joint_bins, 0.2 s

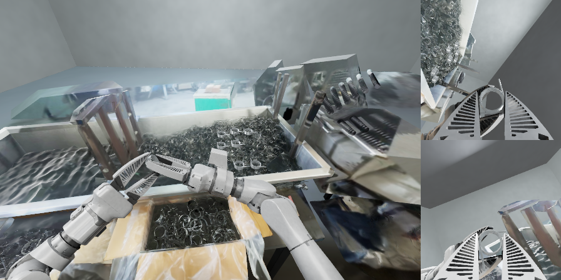R joints -53 -9 -19 -104 34 -22 55, 430 187 418, 18 95 25, 91 -7 -41, 51. L joints 98 43 -17 -112 -148 43 -20, 429 201 411, 78 -59 22, 9 45 89, 53. Base. Camera 53 26 776, 81 -1 -59, -1 -100 0

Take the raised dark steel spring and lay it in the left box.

128 128 128 128 128 128 128 140 128 128 128 128 128 128 128 27 128 128 128
